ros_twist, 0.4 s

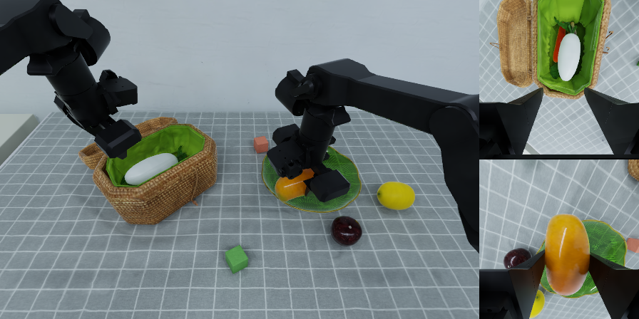R 402 -117 100, 5 3 -100, 92 38 6, 55. L 423 267 192, 16 -1 -99, -68 -73 -10, 66. Camera 19 21 532, 73 -1 -69, -2 -100 0

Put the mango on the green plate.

right_twist: {linear: {x: 0.229, y: -0.056, z: -0.074}, angular: {x: 0.12, y: -0.38, z: -0.25}}
right_gripper: {position: 0.048}
left_twist: {linear: {x: 0.000, y: 0.000, z: 0.000}, angular: {x: 0.00, y: 0.00, z: 0.00}}
left_gripper: {position: 0.067}
